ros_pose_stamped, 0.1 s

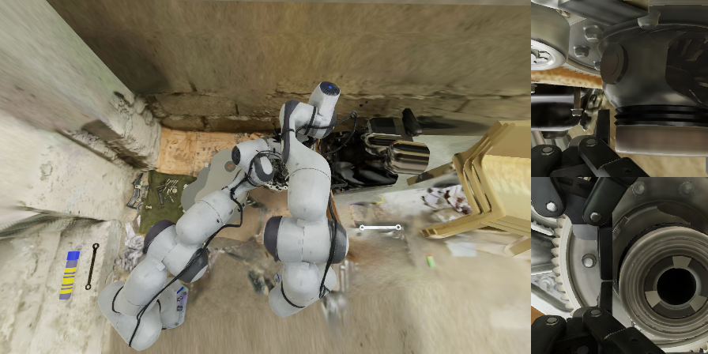R 614 -417 263, -3 13 -99, 94 35 2, 71. L 605 -396 263, 32 -79 -52, 93 36 2, 70. Camera 180 -195 1236, 27 -4 -96, -13 -99 0
right_pose: {position: {x: 0.6136, y: -0.4172, z: 0.2626}, orientation: {x: -0.568, y: -0.820, z: -0.045, w: 0.048}}
right_gripper: {position: 0.0710}
left_pose: {position: {x: 0.6053, y: -0.3956, z: 0.2628}, orientation: {x: 0.496, y: 0.718, z: -0.270, w: 0.408}}
left_gripper: {position: 0.0705}

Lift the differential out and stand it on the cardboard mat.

right_pose: {position: {x: 0.6078, y: -0.4145, z: 0.3010}, orientation: {x: -0.564, y: -0.820, z: -0.098, w: -0.001}}
right_gripper: {position: 0.0313}
left_pose: {position: {x: 0.6005, y: -0.4026, z: 0.3026}, orientation: {x: 0.516, y: 0.676, z: -0.237, w: 0.470}}
left_gripper: {position: 0.0297}
